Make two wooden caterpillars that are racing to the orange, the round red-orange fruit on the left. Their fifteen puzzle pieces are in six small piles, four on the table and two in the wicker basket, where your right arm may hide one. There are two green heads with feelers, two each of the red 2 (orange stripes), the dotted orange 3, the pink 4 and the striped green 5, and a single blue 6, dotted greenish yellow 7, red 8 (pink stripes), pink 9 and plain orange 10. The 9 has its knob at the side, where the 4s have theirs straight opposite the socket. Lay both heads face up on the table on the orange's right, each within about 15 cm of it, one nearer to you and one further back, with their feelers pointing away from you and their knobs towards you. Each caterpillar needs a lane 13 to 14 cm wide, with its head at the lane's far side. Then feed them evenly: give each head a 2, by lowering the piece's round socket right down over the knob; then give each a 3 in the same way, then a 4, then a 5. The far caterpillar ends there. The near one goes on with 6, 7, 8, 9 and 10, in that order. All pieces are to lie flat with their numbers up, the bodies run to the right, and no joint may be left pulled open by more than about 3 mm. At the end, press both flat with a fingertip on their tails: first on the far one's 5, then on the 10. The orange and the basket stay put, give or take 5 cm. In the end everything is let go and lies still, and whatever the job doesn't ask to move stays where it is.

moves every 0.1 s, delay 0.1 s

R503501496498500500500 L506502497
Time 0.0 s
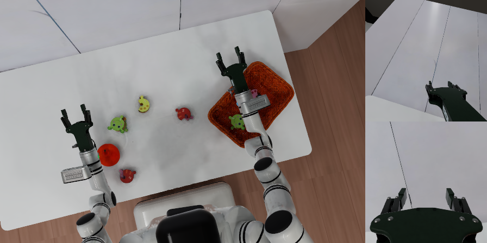C582 R536800353466482592590522537063e566768249 L410798305474470592595474519064e433774208

R507502491497500499500 L511504494498500499500
R512503487489500498500 L519507489492500497500e464497468
R520499488483500500500e577453519 L517510485488500495500
R523499489477500502500e568446514 L511511483485500489500
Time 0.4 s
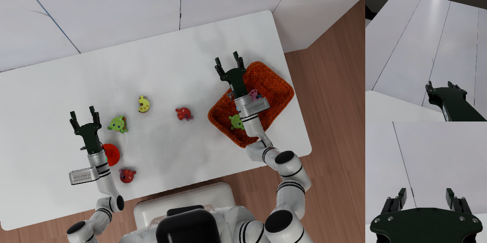C582 R537802348465495593590526535063e581759253 L419800302473480594594472521064e425773199

R520500490475500503500 L512511485482500485500
R517500492475499504500 L512510487482502481500
R514500492475498505500 L511511488484503478500
R513499493475497505500 L511511488484505478500
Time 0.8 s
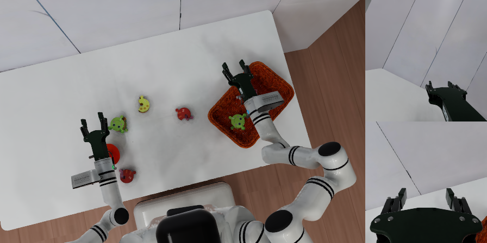C582 R542804342462528588586545523063e600737257 L426803297475511596584453527064e412767187

R511499492475496504500 L513510488484507478500
R512498492477496501500 L513509488484508480500
R511498492478495499500 L514509488484509482500
R511498492479495495500 L515507489484510487500
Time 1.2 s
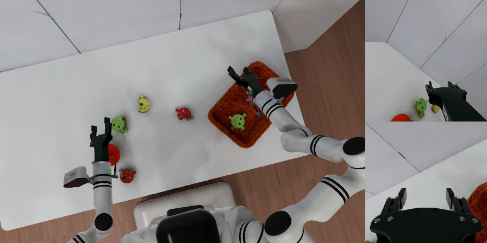C582 R545806337454555570582557509063e606718258 L433807293494539592570435532064e400756185

R514500492480495491500 L514506490484511491500
R512501491481495488500 L514506491482511496500
R521512484480497484500 L514505491481512501500
R511506485481498484500 L514503492480511505500
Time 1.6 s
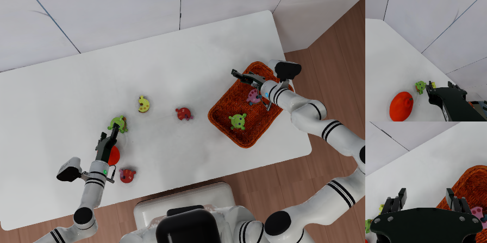C582 R551808332462580546590543498063e605710258 L440811287512562577570439538064e391738199

R505497493484498483500 L513503492479510508500
R505498492483498482500 L514501494478509511500
R502498491483499483500 L514501494477508512500
R502500488482500485500 L517500495476507512500
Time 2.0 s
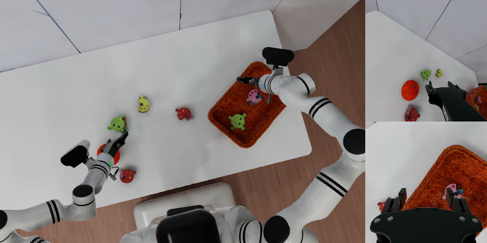C582 R556808328485596523598518490063e593705267 L446815282510586549582465545064e395717225

R504502485482501486500 L518501494476506511500e554455556
R510505477485501491500 L524502492477505508500
R514507469489500495500 L526502491477503505500
R531510458494501497500 L527506486480501502500
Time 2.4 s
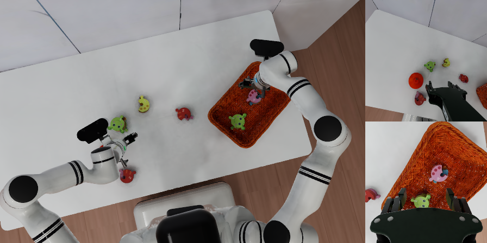C582 R560810319499600502599501488063e586705272 L452816279499599516589494545064e413705244

R539512449 L529508482483500499500
R547512447 L523508484489501499500
R546510449 L518506488495500499500
R541509453 L509503493
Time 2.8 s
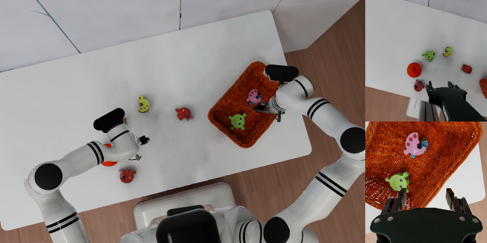C582 R575815297499600500599501488063e598700263 L461819273500600500589500546064e422708249

R538509457 L503501498
R527506471
R518504481
R507501493
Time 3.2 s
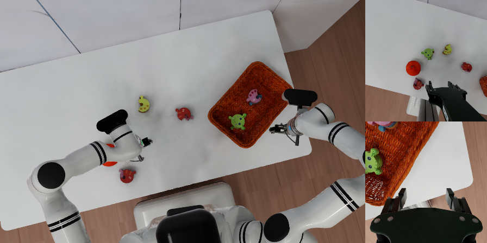C582 R586818285500600500599501487063e605696254 L462819273500600500589500546064e423709250

R503501496
hold
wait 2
R494502502 L495500502
R487504505 L489499504
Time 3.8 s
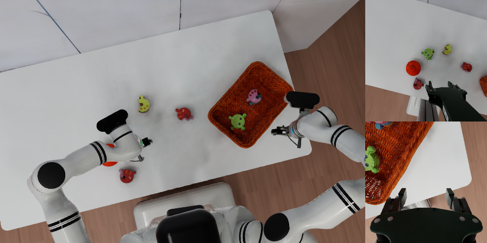C582 R586818284500600500599500486063e604697255 L462819273500600500589500545064e422709249

R469507512498496500500 L474498509
R457510517496493500500 L463498514
R443513522495490501500 L457500516
R439515522493490501500 L458502515
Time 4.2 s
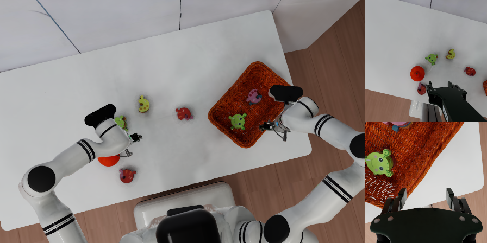C582 R572822291501600495600499493063e596704264 L449819278500600500590500544064e417709247

R442520518494490501500 L472506508
R448525514494492501500 L485510503
R467523506496495501500 L495507501e496509498
R481519500 L499503500
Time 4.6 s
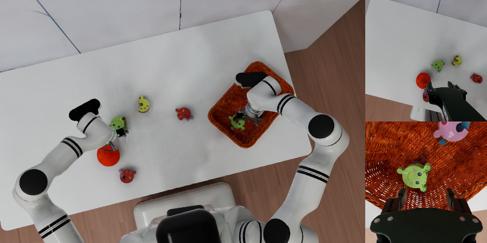C582 R552831298500599488600500504063e582715275 L441821281500600500589500546064e413711245

R494510499 L499501499
R499504500 L498501499
hold
hold
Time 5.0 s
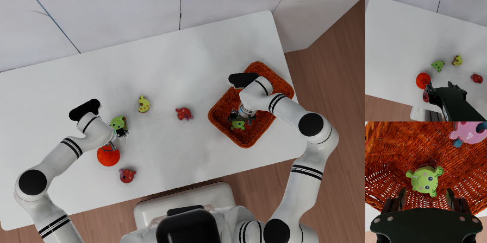C582 R551833297500599488600501504063e579719276 L441821281500600500589500546064e413713245

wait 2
R501506498
R501511497
R501513497
R500513499
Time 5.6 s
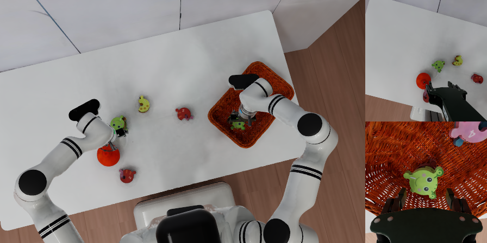C582 R551837297500599488600500504063e578721276 L441821281500600500589500546064e413713245

R500512499
R499510499
R499508500
R499506501
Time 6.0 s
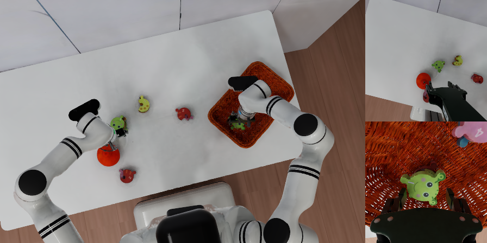C582 R551841297500599488600500504063e578724276 L441821281500600500589500546064e413713245

R500504500500500500493
R500502500500500500493
R500501500500500499477
R500500500500500500480
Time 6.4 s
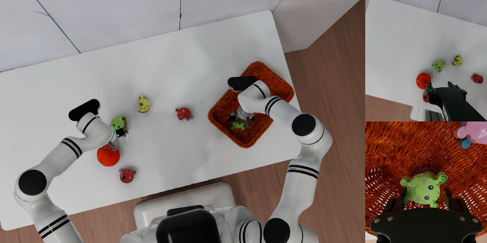C582 R552842297501599488600500504049e577725276 L441821281500600500589500546064e413713245

R499499501500500500488
R499499501500500500490
R499499500500500500490
R499499500500500500489
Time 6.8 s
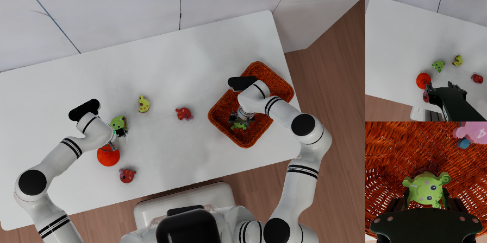C582 R551842297501599488600500504049e577723276 L441821281500600500589500546064e413713245

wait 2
R500492500
R500485500
R495468500501495500490
R491455499501491501490
R480456498502482502490
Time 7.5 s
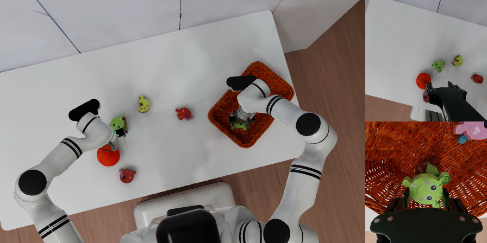C582 R549830295501599488599501511049e577716276 L441821281500600500589500546064e413713245

R474463495503475501490
R466473491503470501490
R464481491503468501490
R462489488502468501490
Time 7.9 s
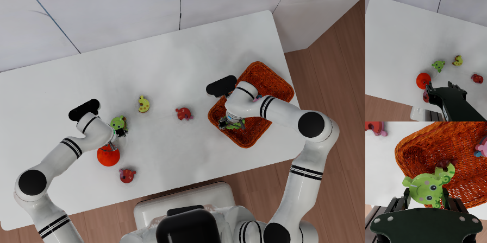C582 R536818292503600492587501550049e572707277 L441821281500600500589500546064e413713245

R460493487501468500490
R459497487501468500490
R459500487501468500490
R460503487501469499490
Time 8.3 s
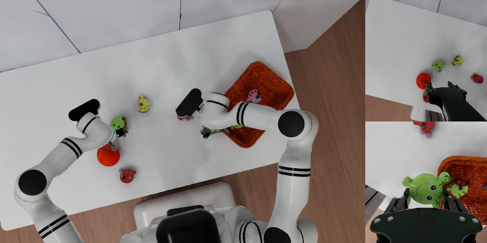C582 R520817287505600496554501584049e559707278 L441821281500600500589500546064e413713245

R460506486501469499490
R461511486501468499490
R462516486501468498490
R466523487500469498490
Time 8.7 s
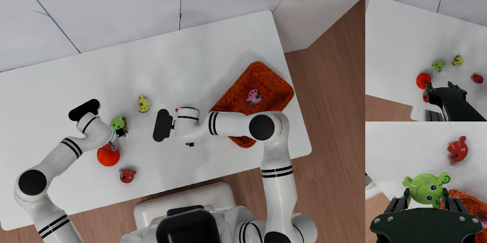C582 R504820283508600501511498599049e544712277 L441821281500600500589500546064e413713245

R470528487499469497490
R476537489500471497490
R480545490500473497490
R488547492499482498490
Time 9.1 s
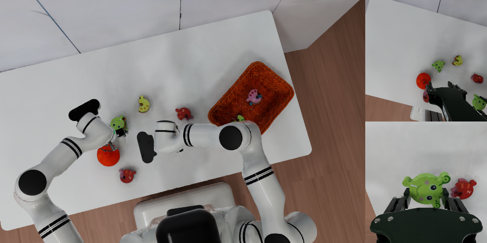C582 R493834280511599505467499594049e530723272 L441821281500600500589500546064e413713245

R493546492499490499490
R499535494499496499490
R500525494
R501515498
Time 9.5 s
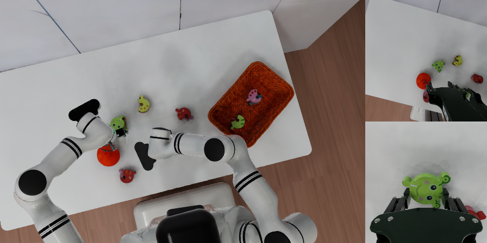C582 R491848279511599505459500591049e524734266 L441821281500600500589500546064e413713245

R500510498
R500506499500499500515
R501503498500500500515
R501501499500500500511
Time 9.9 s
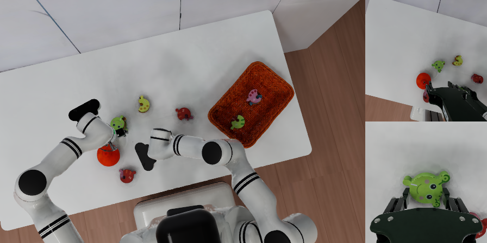C582 R491851278511599505459500591061e524736265 L441821281500600500589500546064e413713245

hold
hold
hold
R500500501
R500498502
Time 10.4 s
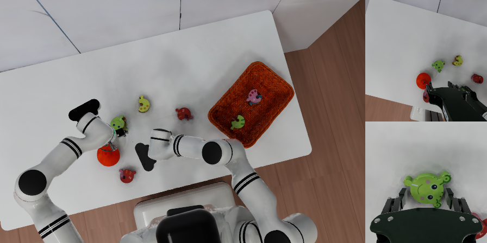C582 R491851278511599505459500591062e524736265 L441821281500600500589500546064e413713245

R500495502
R499492501
R500481501
R501471503
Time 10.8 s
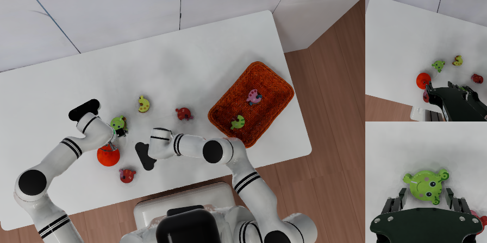C582 R492847278511599504459501591062e526732267 L441821281500600500589500546064e413713245

R517465509500500501500 L507502499
R533465512500500502500 L514505499
R548467516500501503500 L532511498502504500500
R554469516499501504500 L545516497503506500500
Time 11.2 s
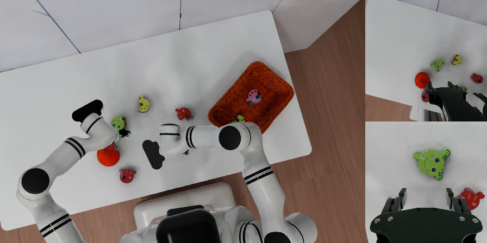C582 R503834280509600503458501591062e539720275 L446824281499600501589500545064e417714247

R558472517499501504500 L557519496503510500500
R558474519500502504500 L560521496504512501500
R558477519499502504500 L563523494505513501500e544525513
R559478518499502504500 L562523494505513502500e547528508
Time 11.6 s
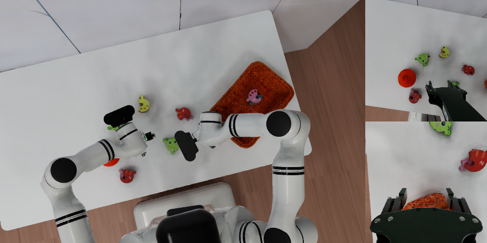C582 R526823286503600501456500590062e564708278 L470832280499600508595499532064e431720252

R554485516499504502500 L555524493503510502500
R548491514500503501500 L551524492502508502500
R530500509 L535520494501505501500
R516507504 L522516494
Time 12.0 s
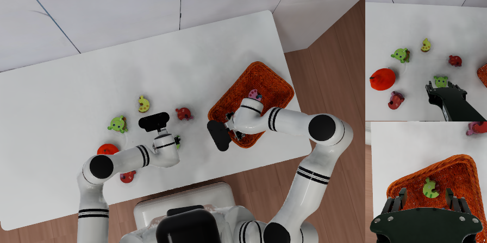C582 R545820290501600500458500591062e580703274 L489841278498599512598500522064e447729253

R505506502 L507508498
R502502501 L503503498
hold
hold
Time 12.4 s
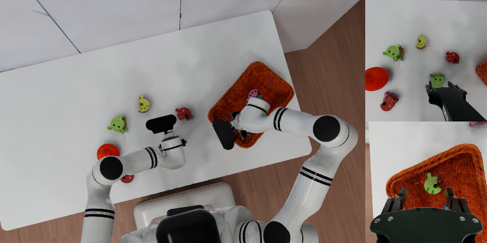C582 R546821291501600500459500591062e582703273 L490843278497599512598500521064e451732252

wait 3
L500506499
L500512498
L501516497
L501517498
L501514500
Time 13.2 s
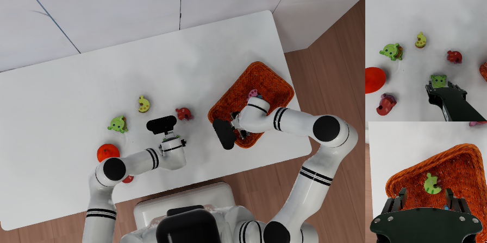C582 R546821291501600500459500591062e582703273 L490849278497599513598500521064e452735251

L501511501
L501506500499500500493
L501502498499500500493
L501500498499499500477
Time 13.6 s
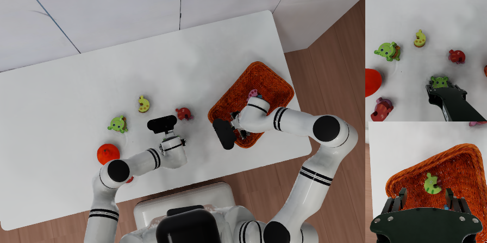C582 R546821291501600500459500591062e582703273 L490851278497599512598500521058e454738250

L501500498499499500480
L500500499500500500488
L500500499500500500490
L500500500500499500490
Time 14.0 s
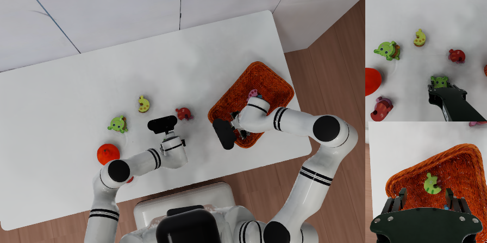C582 R546821291501600500459500591062e582703273 L490851278497599512598500521049e454738250

L500500500500499500490
hold
hold
L500494499
L500487499
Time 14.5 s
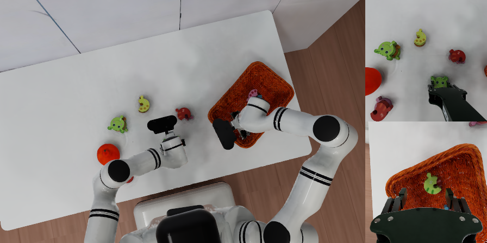C582 R546821291501600500459500591062e582703273 L491851277497599511598500521049e453737250

L490483506
L480482511501498500490
L463487517501494500490
L451493521500492500490
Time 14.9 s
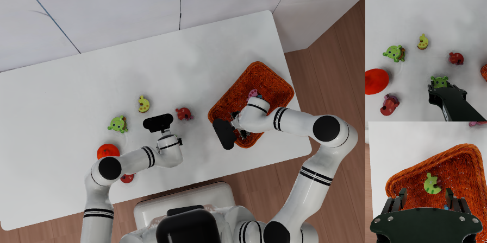C582 R546821291501600500459500591062e582703273 L484845280497599512597500524049e446733252

L444498523500491500490
L445501522500489500490
L456507517500492500490
L469511512501496500490
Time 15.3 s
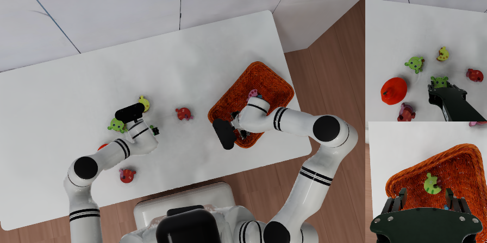C582 R546821291501600500459500591062e582703273 L462845289495599511594501535049e435733251

L486514505
L495515502e501516494
L502512499e503514495
L500508497
